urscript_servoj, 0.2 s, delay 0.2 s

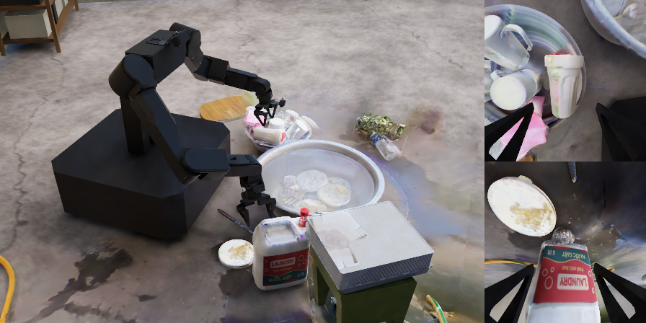R joints -47 18 76 -66 32 74 33, 473 -184 144, 34 -34 -88, 69 73 -2, 94. L joints -12 -47 6 86 51 -14 -68, 297 469 200, 21 -11 -97, -11 -99 9, 99. Camera 871 -1465 1331, -28 78 -56, 94 34 0
servoj([-0.8243, 0.3202, 1.3225, -1.1503, 0.5640, 1.2897, 0.5789]) # right
rq_move(15) # right
servoj([-0.2008, -0.8288, 0.1006, 1.5063, 0.8988, -0.2404, -1.1920]) # left
rq_move(3) # left

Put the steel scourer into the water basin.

servoj([-0.8672, 0.2674, 1.4789, -1.0066, 0.6312, 1.2323, 0.4522]) # right
rq_move(17) # right
servoj([-0.2008, -0.8288, 0.1006, 1.5063, 0.8988, -0.2375, -1.1902]) # left
